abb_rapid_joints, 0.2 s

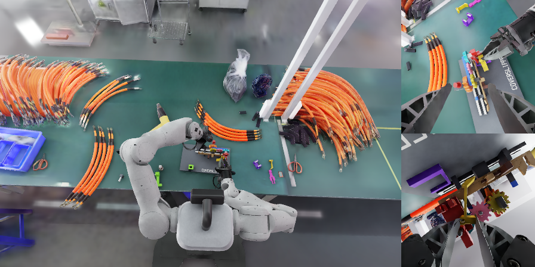R joints -77 -41 19 -109 -119 39 44, 431 -123 90, 97 10 -21, 2 86 50, 25. L joints -38 -72 53 -92 -70 1 -34, 464 -28 256, 13 -48 -87, -90 31 -31, 59. Camera -104 26 1395, 48 0 -88, 3 -100 1
T_ROB_R: MoveAbsJ [-77.1,-40.7,18.9,-108.7,-118.5,39.2,44.0], vmax, fine, tool0;
T_ROB_R: g_MoveTo 24.7;
T_ROB_L: MoveAbsJ [-38.1,-71.6,52.7,-92.4,-70.4,0.6,-34.2], vmax, fine, tool0;
T_ROB_L: g_MoveTo 58.7;

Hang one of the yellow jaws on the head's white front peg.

T_ROB_R: MoveAbsJ [-76.7,-40.9,19.1,-108.5,-118.0,38.7,43.8], vmax, fine, tool0;
T_ROB_R: g_MoveTo 0.0;
T_ROB_L: g_MoveTo 58.8;
